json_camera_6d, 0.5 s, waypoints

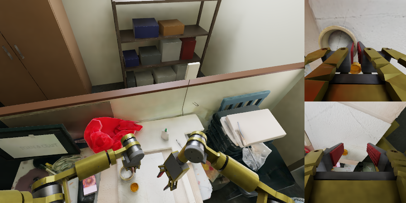R 53 408 737, -35 77 54, 46 64 -62, 57. L -112 408 863, -3 71 71, 98 -10 14, 8. Base. Camera 982, 2 -70 -72
{"right": {"position": [0.053, 0.408, 0.737], "rotation": [0.816, -0.031, 0.577, 0.459, 0.640, -0.615], "gripper": 0.057}, "left": {"position": [-0.112, 0.408, 0.863], "rotation": [-0.171, -0.701, 0.693, 0.985, -0.102, 0.141], "gripper": 0.008}, "base": [0.000, 0.000, 0.000]}

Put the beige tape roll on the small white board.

{"right": {"position": [0.053, 0.408, 0.737], "rotation": [0.816, -0.031, 0.577, 0.461, 0.639, -0.616], "gripper": 0.058}, "left": {"position": [-0.113, 0.411, 0.866], "rotation": [-0.170, -0.701, 0.693, 0.985, -0.101, 0.140], "gripper": 0.022}, "base": [0.000, 0.000, 0.000]}
